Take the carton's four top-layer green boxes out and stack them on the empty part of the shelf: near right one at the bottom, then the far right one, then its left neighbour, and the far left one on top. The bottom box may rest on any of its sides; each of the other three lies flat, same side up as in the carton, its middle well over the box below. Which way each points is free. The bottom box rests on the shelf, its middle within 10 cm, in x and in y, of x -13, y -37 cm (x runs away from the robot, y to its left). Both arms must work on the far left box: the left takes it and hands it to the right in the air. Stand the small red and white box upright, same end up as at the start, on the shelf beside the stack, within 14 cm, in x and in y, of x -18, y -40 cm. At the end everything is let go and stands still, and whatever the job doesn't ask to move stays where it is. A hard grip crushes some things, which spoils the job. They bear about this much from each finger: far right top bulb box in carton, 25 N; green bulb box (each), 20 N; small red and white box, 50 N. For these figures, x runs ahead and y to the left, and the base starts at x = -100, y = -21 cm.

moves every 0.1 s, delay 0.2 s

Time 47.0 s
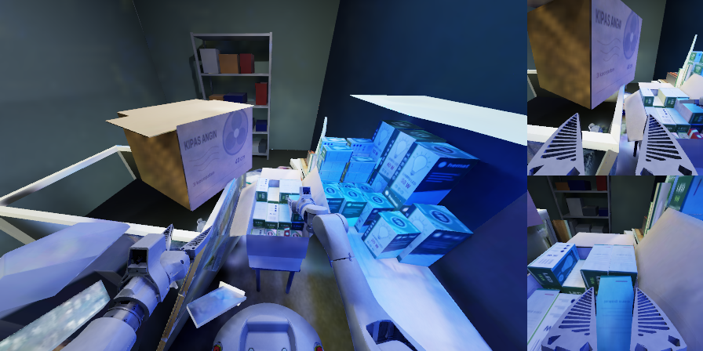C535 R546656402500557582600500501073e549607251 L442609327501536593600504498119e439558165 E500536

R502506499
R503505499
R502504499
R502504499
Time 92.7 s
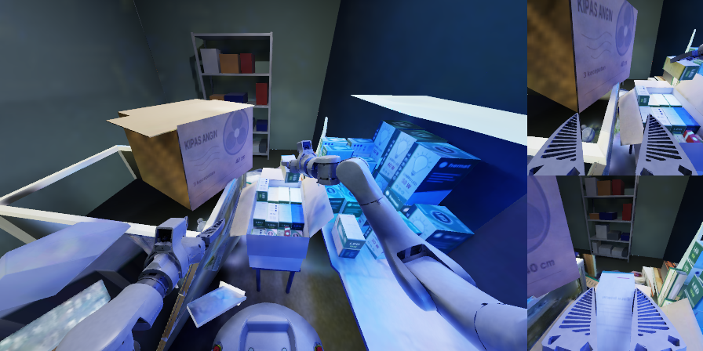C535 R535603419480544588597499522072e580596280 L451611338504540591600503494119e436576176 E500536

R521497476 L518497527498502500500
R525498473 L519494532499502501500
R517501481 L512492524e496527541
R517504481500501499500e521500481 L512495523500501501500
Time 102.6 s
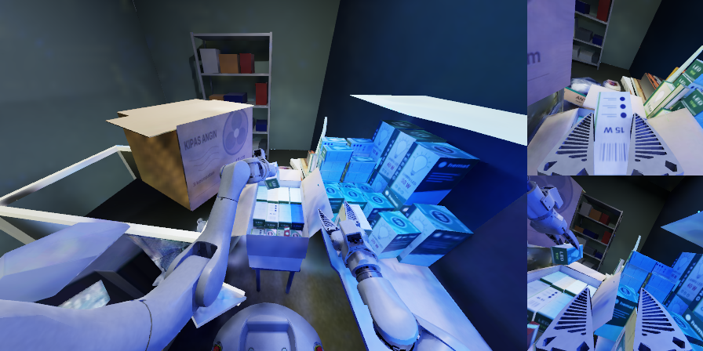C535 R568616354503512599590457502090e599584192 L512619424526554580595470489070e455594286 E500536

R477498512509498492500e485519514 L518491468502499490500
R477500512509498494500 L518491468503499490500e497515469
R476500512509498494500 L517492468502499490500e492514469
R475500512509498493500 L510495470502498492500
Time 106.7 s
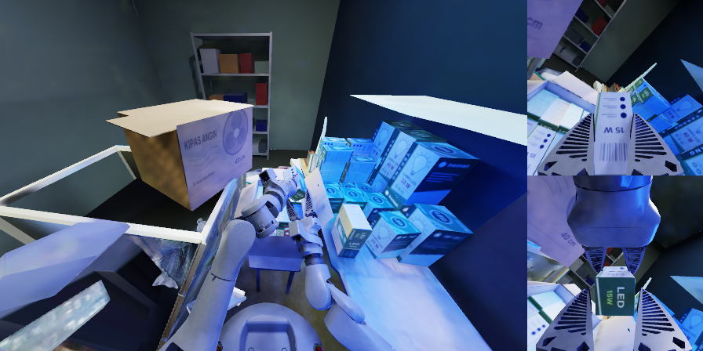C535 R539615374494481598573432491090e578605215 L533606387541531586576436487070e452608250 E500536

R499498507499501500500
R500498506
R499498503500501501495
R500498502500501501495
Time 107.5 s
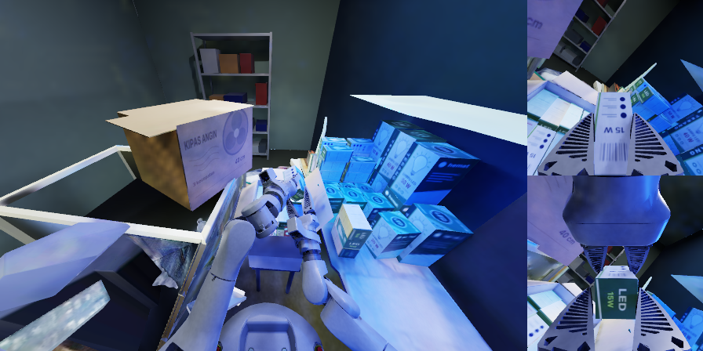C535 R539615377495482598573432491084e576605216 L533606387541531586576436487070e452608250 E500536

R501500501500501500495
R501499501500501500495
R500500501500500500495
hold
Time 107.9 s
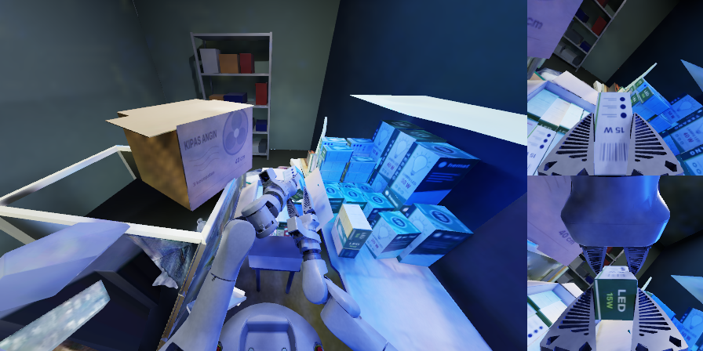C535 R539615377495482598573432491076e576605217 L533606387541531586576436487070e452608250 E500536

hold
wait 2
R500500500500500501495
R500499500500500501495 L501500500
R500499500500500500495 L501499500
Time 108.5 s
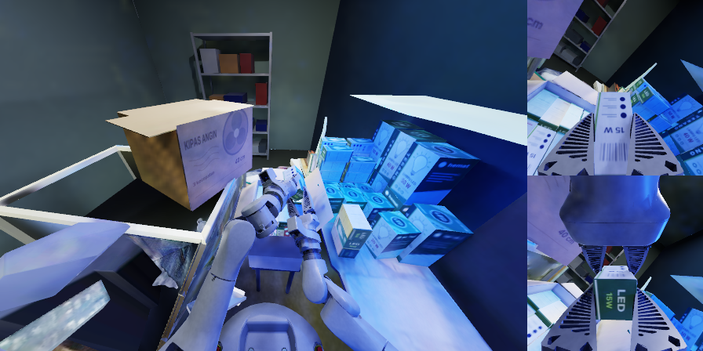C535 R539615377495482598573432491073e576605217 L533606388541531586576436487070e452608250 E500536

R500499500500500500495
R500499500500500500495 L500499500500500499527
R500500500500500500507 L500499500500500499527
L500500500500499500514
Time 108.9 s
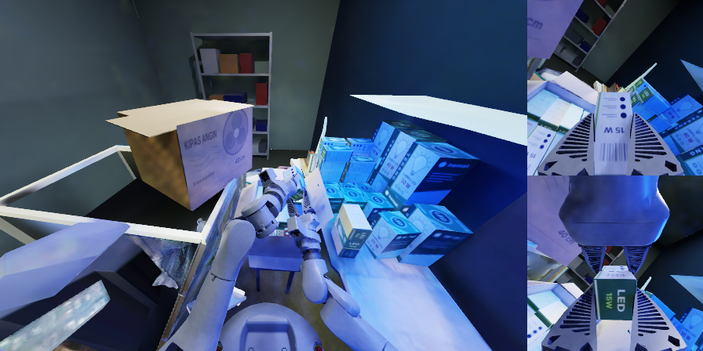C535 R539615377495482598573432491072e576605217 L533606388541531586576436487076e452608250 E500536

hold
L498501501
L497501501
L497501501
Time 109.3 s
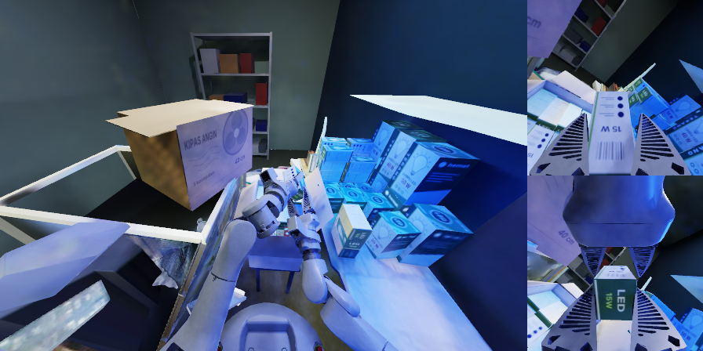C535 R539615377495482598573432491072e576605217 L534605387541530586575435487095e452608250 E500536

L491494496e493500499
L485486492
L479484487501501501500
L475486484501502503500
L475489484500502504500
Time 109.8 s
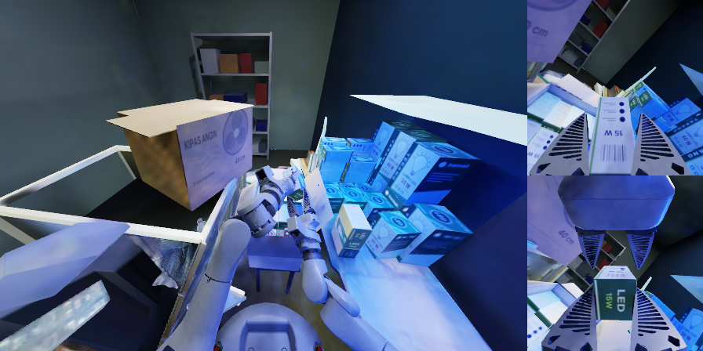C535 R539615377495482598573432491072e576605217 L529601386540530587575436487095e450609249 E500536

R506498495499500503500 L474494485502503506500
R511497490499501507500 L471499485503503508500
R513497487498501508500 L470502484503504509500
R508499491499500505500 L485502489501503506500
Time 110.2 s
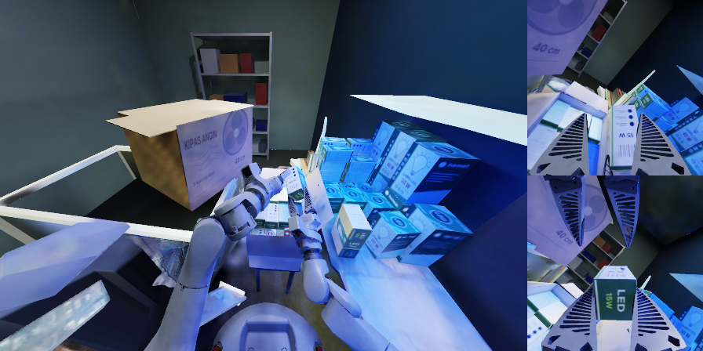C535 R540614376496482598575435491072e577605215 L516597381539531587579441485095e443609245 E500536

R510498488498500506500 L484503489501503506500e486498491
R518496485497501510500 L475501487502504508500
R517496482498500511500 L473502486503504508500
R520496479497500512500 L480502488502503507500
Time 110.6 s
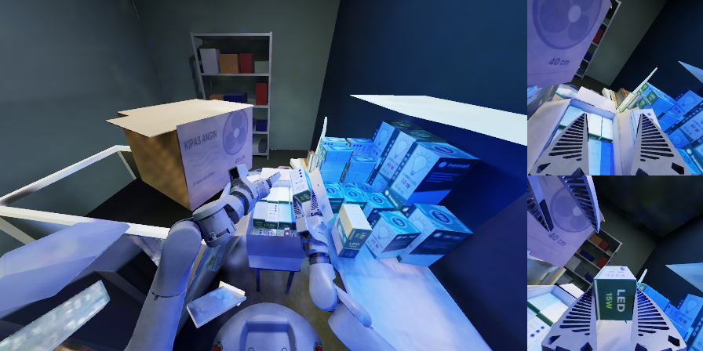C535 R546613372499484599581443491072e578603210 L505597377539532587584450481095e434607241 E500536

R525495477497501514500 L483504488501503506500
R515497482498500510500 L490502492501503504500
R517499483497500509500 L499503495
R525497481497501511500 L504501497
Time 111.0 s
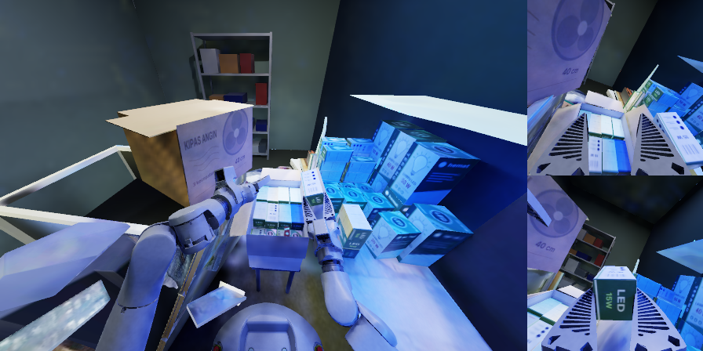C535 R554610364503487599590458492072e581598201 L495597374538532587588459477095e425605237 E500536

R521497481498500510500 L504500497
R523499482498500510500 L504500497
R528499482497500510500 L504500497
R528500481497500509500 L503500498
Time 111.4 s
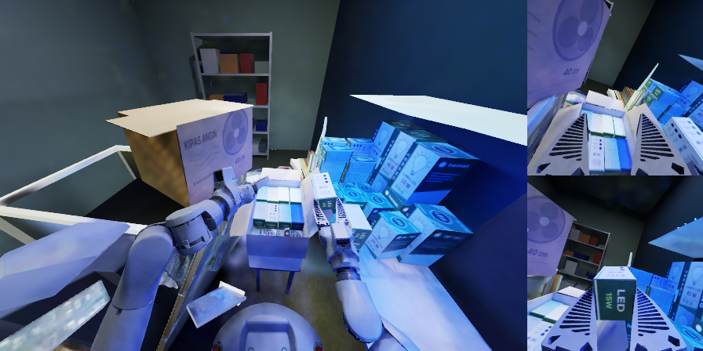C535 R563609358506491599595471491072e585592194 L494598373538533586588460476095e424604236 E500536

R528501482498500508500e506481480
R530502484498500507500e505482482
R532502484498500507500
R531503485498500507500
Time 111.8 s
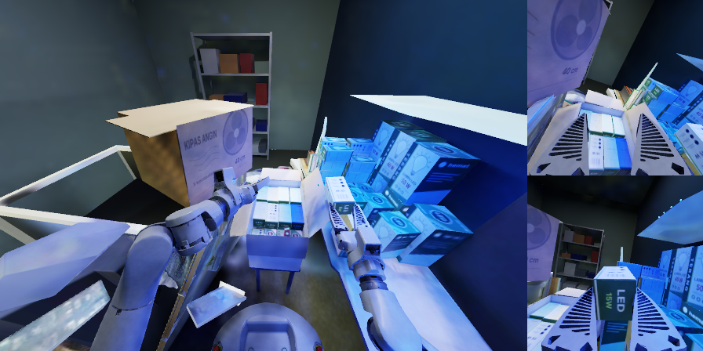C535 R576608351508495600598483491072e589585187 L495598373539533586588460476095e424604236 E500536

R531504486498500507500
R528505487498500506500
R521512489499500504500
R515516492
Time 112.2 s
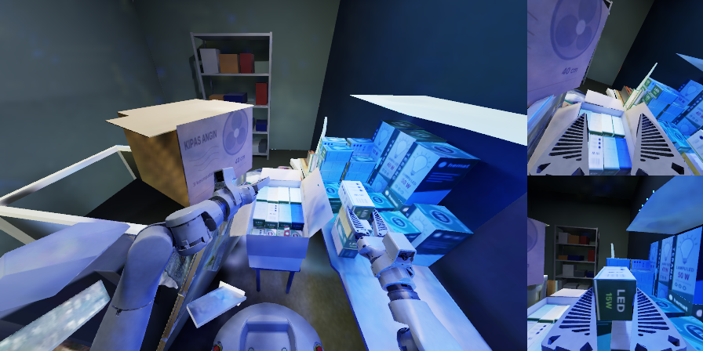C535 R589609346509498600599494491072e592578182 L495598373539533586588460475095e424604236 E500536

R512513496499500501500
R507511499
R502511499
R501509500
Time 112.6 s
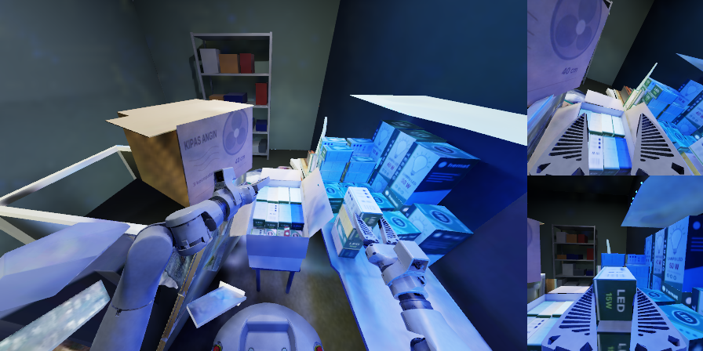C535 R595614343509499600599496491072e593577181 L495598373539533586588460475095e424604236 E500536

R500506501
R499505501e493506501
R499504500e493505501
R500503500
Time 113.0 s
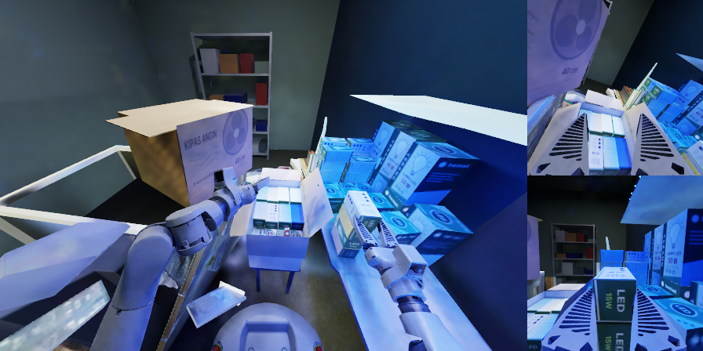C535 R596618343509500600599497491072e592578182 L495598373539533586588460475095e424604236 E500536

R499503501
R498503501
R498503500
R498501500
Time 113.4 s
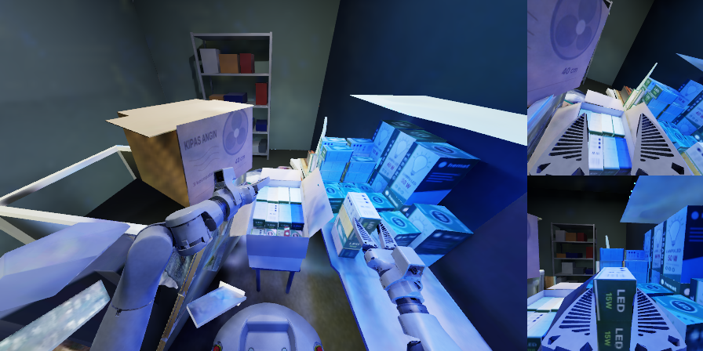C535 R597621343510500600599497490072e591580182 L495598373539533586588460475095e424604236 E500536

R498500501
R498499501
R498499500
R498499500
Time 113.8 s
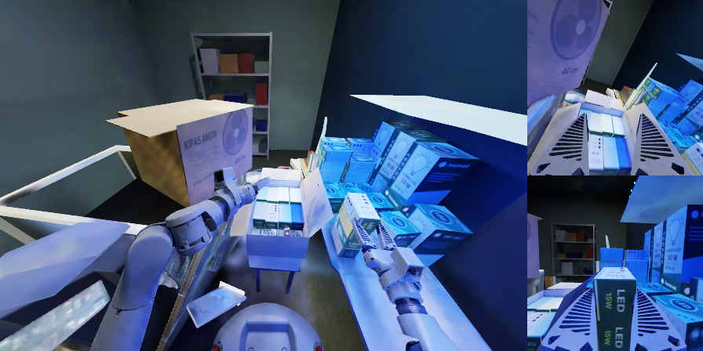C535 R596621343510499600599497490072e590580183 L495598373539533586588460475095e424604236 E500536

R498499500
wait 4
R500500500500500501520
R500500500500500501520
R501500500500500500511
hold
hold
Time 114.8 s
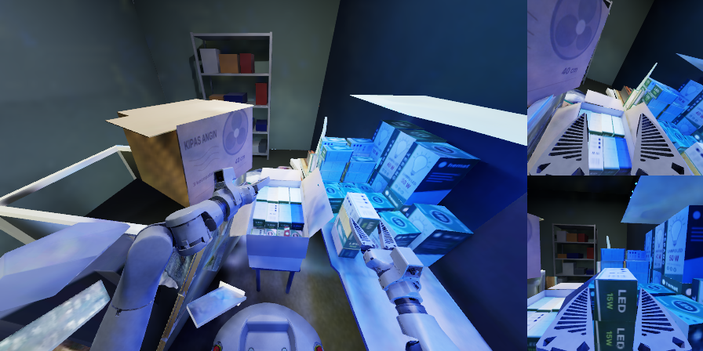C535 R596621343509499600600497491089e590580182 L495598373539533586588460475095e424604236 E500536

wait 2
R499500491
R498499482
R495497475
R492496471
R480500482496498500500
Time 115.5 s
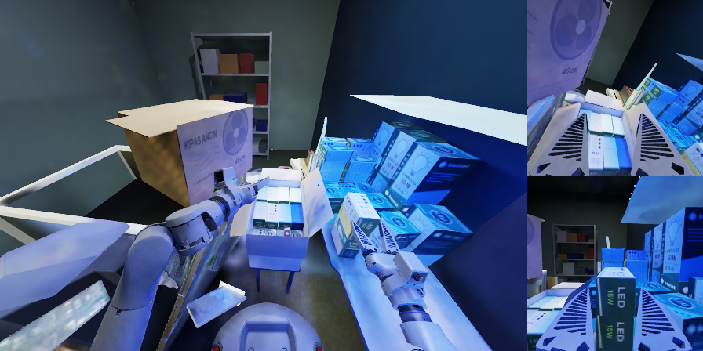C535 R595620339509499600600497491090e590578180 L495598373539533586588460475095e424604236 E500536

R468504494493496500500
R462506501492495500500
R463506503492495500500
R463505504493495499500
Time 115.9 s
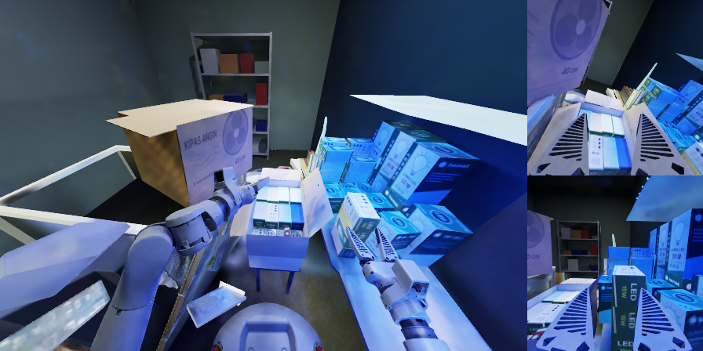C535 R586620333505505600600497495090e589572175 L495598373539533586588460475095e424604236 E500536

R477503502496496499500e497499498
R478503503495497499500
R471505504493496499500
R464504505493495500500
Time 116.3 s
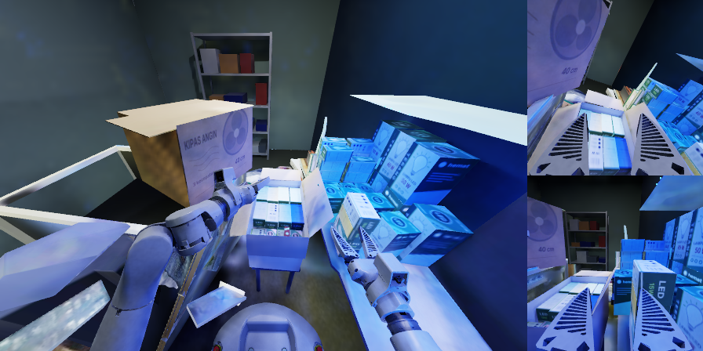C535 R573623334499514599600497501090e590570174 L495598373539533586588460475095e424604236 E500536

R478502505496497500500
R479503508496498499500
R471507510493498499500
R467505512493497499500
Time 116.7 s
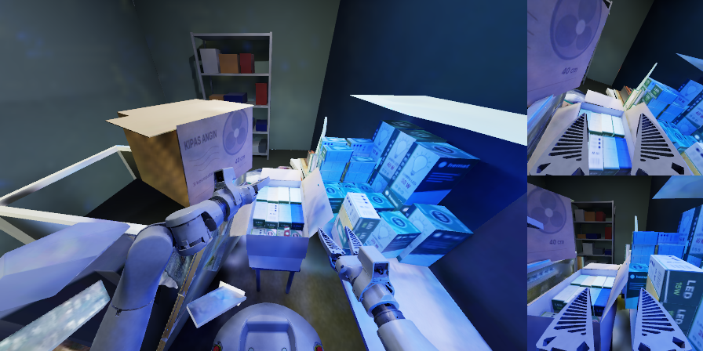C535 R562625335494523597600498506090e590571175 L495598373539533586588460475095e424604236 E500536

R481501509497498500500
R483504512496499500495
R475511514492499500495
R471509519492499499495
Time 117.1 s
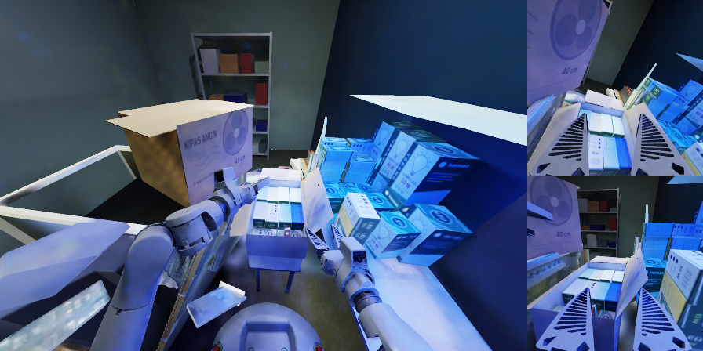C535 R551628338491531595599498510089e589577179 L495598373539533586588460475095e424604236 E500536

R484502515497500499495e484523516
R487503518497501499495e479525520
R481513519493502499495
R479512525492502500495
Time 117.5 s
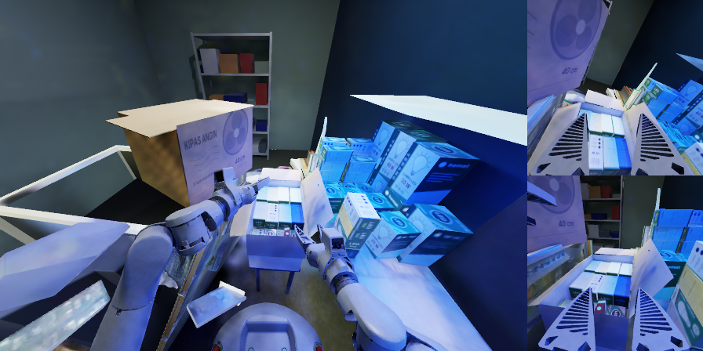C535 R542633343490540591599499511081e583588187 L495598373539533586588460475095e424604236 E500536

R488505519496501500495
R490507520496503499495
R486518522492505499495
R484517527492505500495
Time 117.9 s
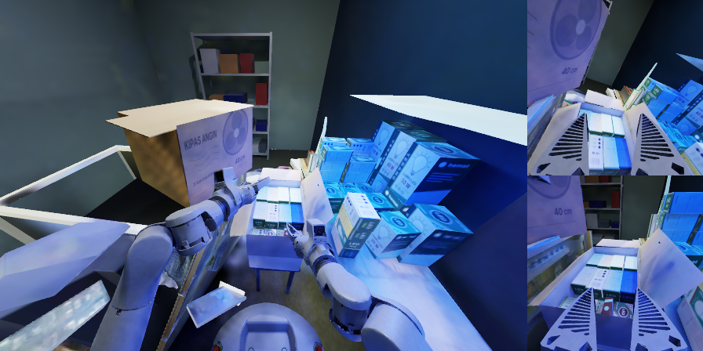C535 R535639349492549587600499509074e573598199 L495598373539533586588460475095e424604236 E500536

R488519526491507501495
R491522524489510501495
R492513517493507501495
R493511513495505501495
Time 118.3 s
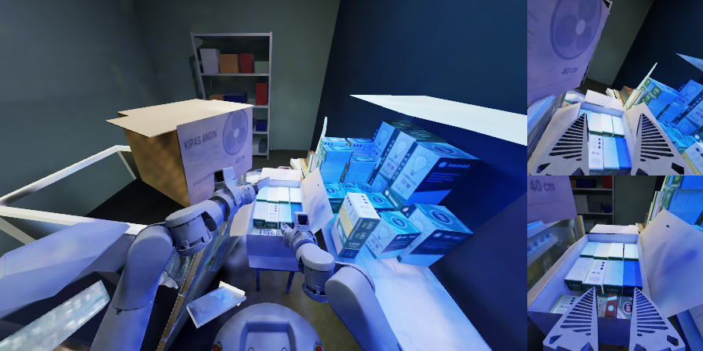C535 R531649357501561579600499499067e557605214 L495598373539533586588460475095e424604236 E500536

R498518509494505500495
R499517510495505501495
R500513509496504501495e478495512
R500507506498503500495e483495508
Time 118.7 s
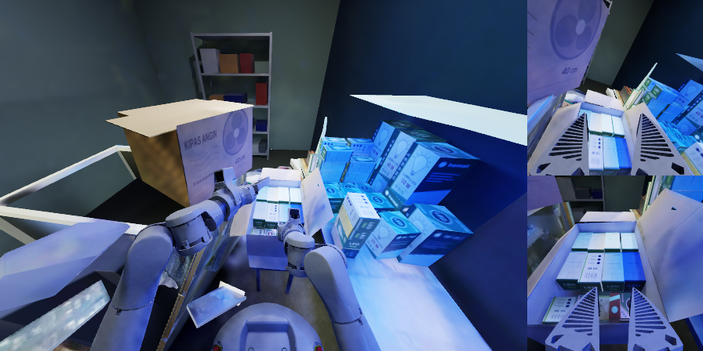C535 R529656361506568573600500491059e544605223 L495598373539533586588460475095e424604236 E500536

R499506503
R501506503
R502505504
R503504504
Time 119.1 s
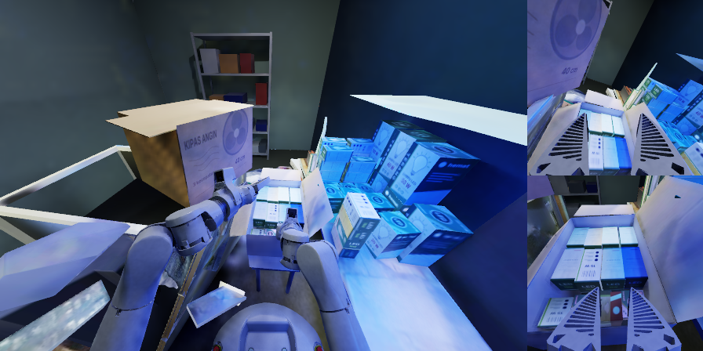C535 R529660363508570571599501488054e539604226 L495598373539533586588460475095e424604236 E500536

R504504503
R504504503
R504504503
R504503503
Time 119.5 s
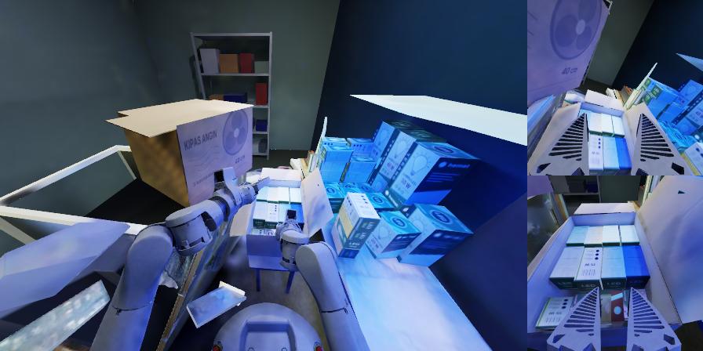C535 R528662364508570571599501488054e540604226 L495598373539533586588460475095e424604236 E500536

R504501503
R504499503
R504498502
R504498502
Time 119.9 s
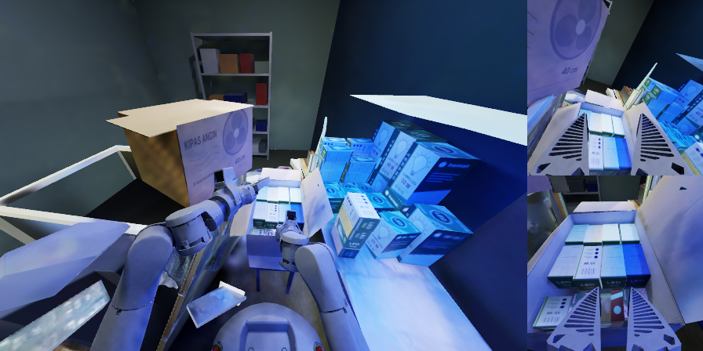C535 R529664364508570571599501488054e540604226 L495598373539533586588460475095e424604236 E500536

R503499502
R503499502
R502499502
R502499501
hold
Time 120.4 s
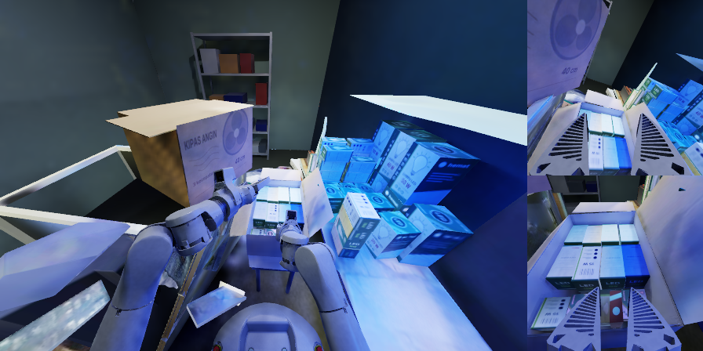C535 R529663364508570571599500488054e540604226 L495598373539533586588460475095e424604236 E500536

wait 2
R500502500
R500504500499499500500
R500506500
R499507500499498500500
R499507500
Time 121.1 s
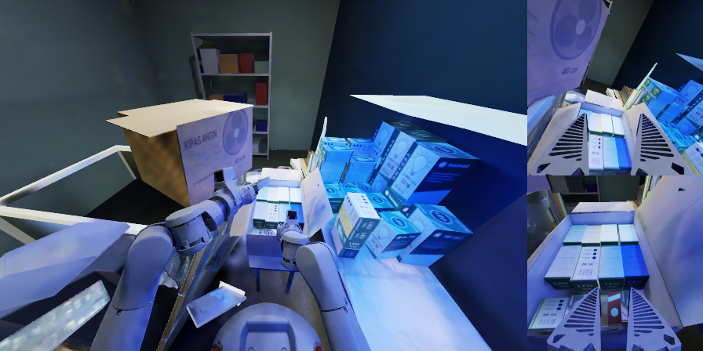C535 R530664364508570571599500488054e541604227 L495598373539533586588460475095e424604236 E500536

R499506500500498501500
R498506500500498501500
R499507499
R498507498
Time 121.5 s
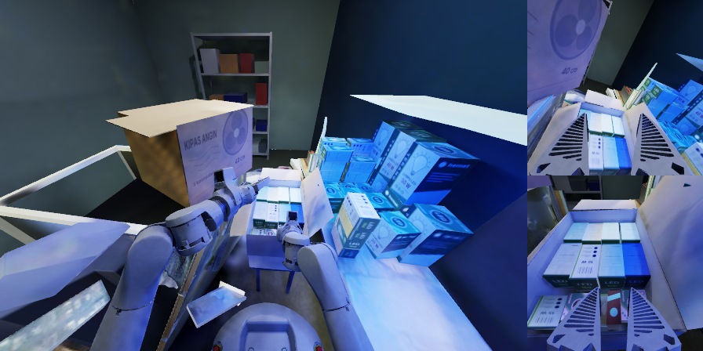C535 R530666365507570571600500491054e543605227 L495598373539533586588460475095e424604236 E500536

R497507499
R497508498
R498508498
R498507498
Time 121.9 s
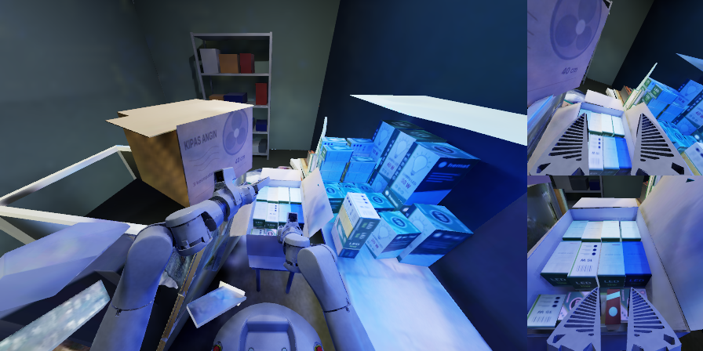C535 R530668365506570571600500491054e544605227 L495598373539533586588460475095e424604236 E500536

R498505498499499500495
R498504498499499500495
R498503498500500500495
R498502498500500501495
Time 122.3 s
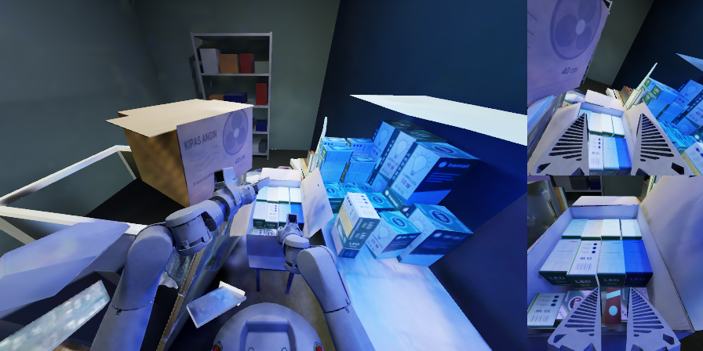C535 R530670365506570571600500492050e544606227 L495598373539533586588460475095e424604236 E500536

R498502498499500501495
R498502498499500500495
R498501499500500500495
R498500500500500500495
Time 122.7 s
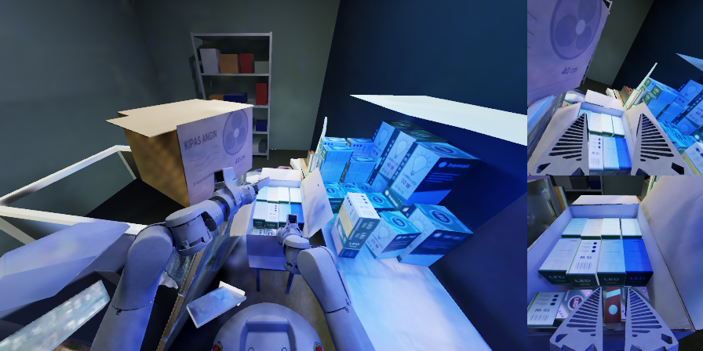C535 R530671365506571571600500492043e544606227 L495598373539533586588460475095e424604236 E500536

R499500500500500500495
R499500499500500500495
R499500500500500500495
R500500500500500500495
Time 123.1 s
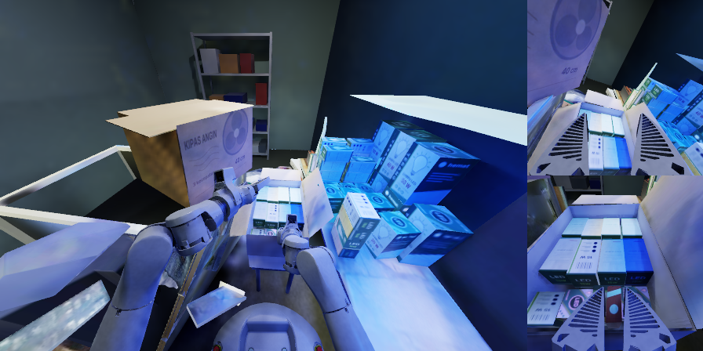C535 R530671365506571571600500492035e544606227 L495598373539533586588460475095e424604236 E500536

R500500500500500500495
R500500500500500500495
R500500500500500500495
R500500500500500500495
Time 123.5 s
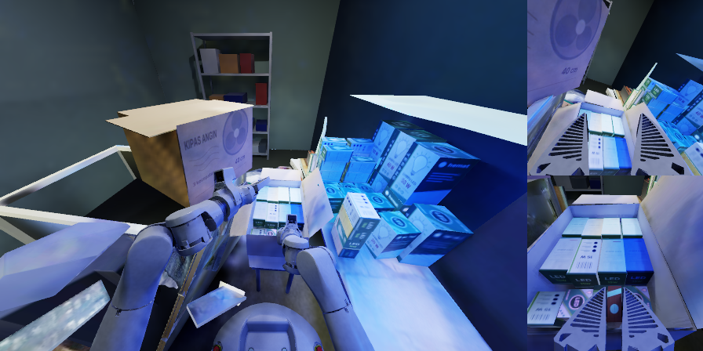C535 R530671365506571571600500492028e544606227 L495598373539533586588460475095e424604236 E500536

R500500500500500500495
hold
hold
hold
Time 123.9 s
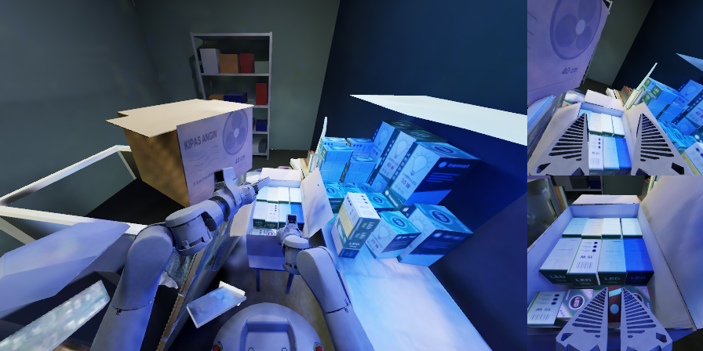C535 R530671365506571571600500492021e544606227 L495598373539533586588460475095e424604236 E500536

R500500500500500500495
R500500500500500500495
R500499500500500500492
R500499500500500500495
R500499500500500500495
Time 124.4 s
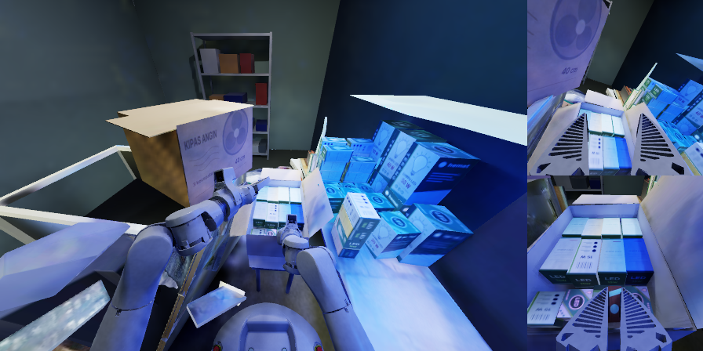C535 R530671365506571571600500492020e544606227 L495598373539533586588460475095e424604236 E500536

R500498500500500500506
R500490500
R499481500
R499465500502498501500
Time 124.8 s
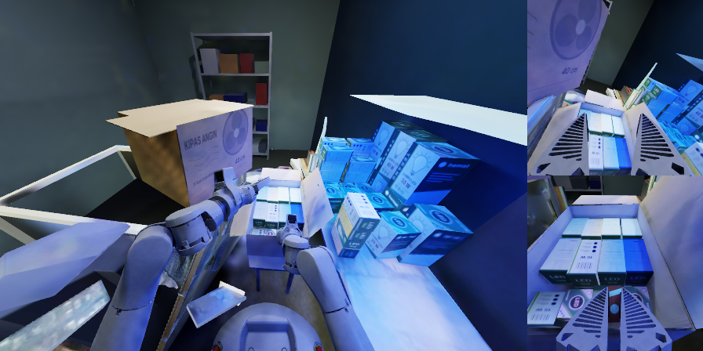C535 R530670364506571571600500492020e544605227 L495598373539533586588460475095e424604236 E500536

R499453500504497501500
R500447498508494499500
R499446496510491499500
R499454495509491499500
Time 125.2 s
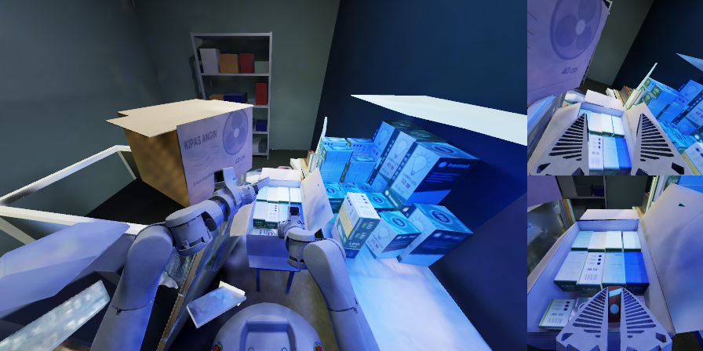C535 R529654365503567574600501495020e544605226 L495598373539533586588460475095e424604236 E500536

R500462495508493499500
R500481496504496500500
R500496497
hold
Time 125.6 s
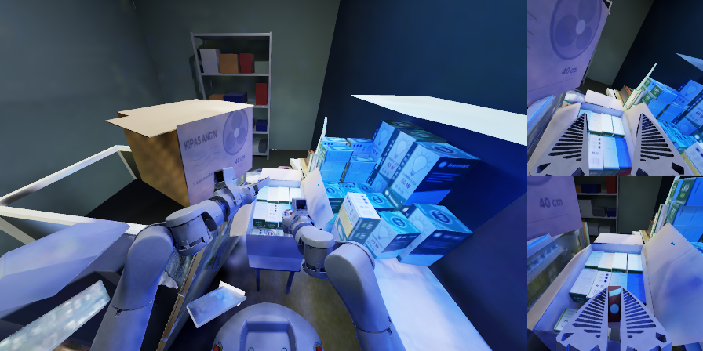C535 R529636364495558582600500506020e552607222 L495598373539533586588460475095e424604236 E500536

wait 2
R504501487
R506500475501499500500
R508500467
R510501464
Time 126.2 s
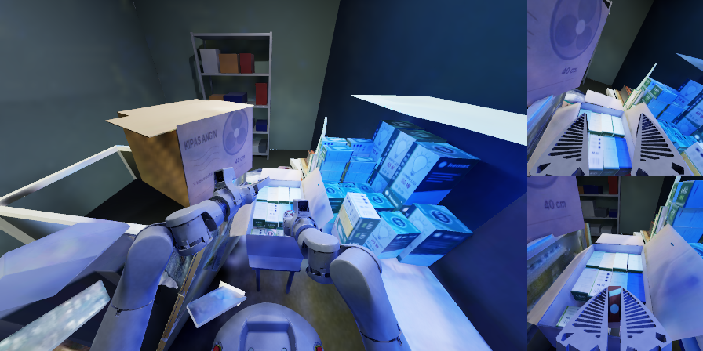C535 R529636360494557582600500507020e555606218 L495598373539533586588460475095e424604236 E500536

R510501463
R507502476
R510502478
R517500474
